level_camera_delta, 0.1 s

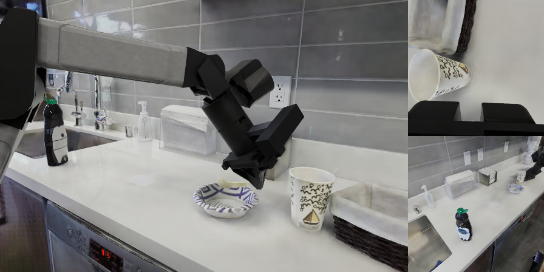R 110 205 485, 59 80 5, -60 48 -64, 1. Camera 304, 1 22 98, 100 -2 0

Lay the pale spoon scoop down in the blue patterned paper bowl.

R500504495506510493499
